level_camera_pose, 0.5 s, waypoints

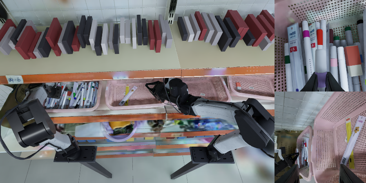R 57 698 479, -72 34 60, 41 91 -2, 46. L -482 773 511, -15 81 56, 97 24 -8, 11. Camera 867, -1 84 55, 100 1 0
R514674370428534560541591498046 L379693378485581556597524492011

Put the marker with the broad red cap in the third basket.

L391689373494582558598514490000
